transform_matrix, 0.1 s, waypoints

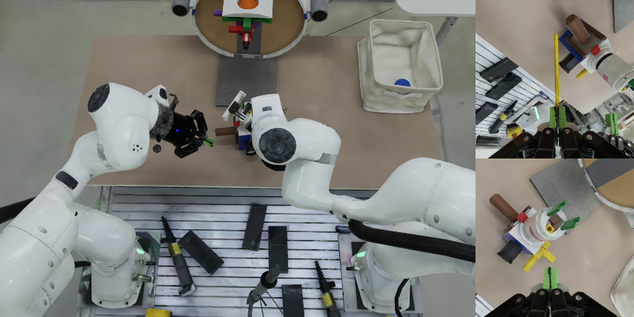R 298 -31 212, 61 4 -79, 67 -56 48, 0. L 247 120 205, 12 -58 -81, 80 -42 43, 4. Camera -245 18 1165, 42 2 -91, 2 -100 -1
right matrix: 0.424 0.670 0.609 0.298 0.826 -0.563 0.044 -0.031 0.372 0.484 -0.792 0.212; gripper: 0.000
left matrix: 0.589 0.798 0.125 0.247 0.697 -0.424 -0.578 0.120 -0.408 0.427 -0.807 0.205; gripper: 0.004

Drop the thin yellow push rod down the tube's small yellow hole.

right matrix: 0.291 0.706 0.646 0.299 0.899 -0.432 0.067 -0.038 0.326 0.562 -0.760 0.223
left matrix: 0.487 0.864 0.126 0.247 0.692 -0.295 -0.658 0.106 -0.532 0.408 -0.742 0.227; gripper: 0.000
